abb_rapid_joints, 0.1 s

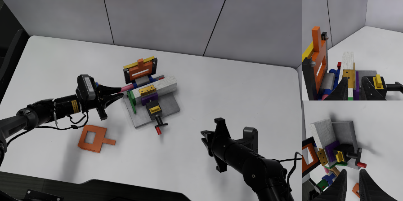R joints 16 70 -46 24 38 68, 285 -178 216, 48 39 -79, -77 -24 -59, 14. L joints -4 104 -46 68 -59 -33, 389 110 188, 51 -82 -25, -85 -53 0, 14. Camera 101 -46 870, 38 6 -92, 16 -99 0
T_ROB_R: MoveAbsJ [16.2,69.9,-46.2,24.1,38.4,67.8], vmax, fine, tool0;
T_ROB_R: g_MoveTo 13.6;
T_ROB_L: MoveAbsJ [-4.3,103.8,-45.6,67.8,-58.7,-32.6], vmax, fine, tool0;
T_ROB_L: g_MoveTo 14.5;

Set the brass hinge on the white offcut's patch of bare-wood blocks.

Stop;
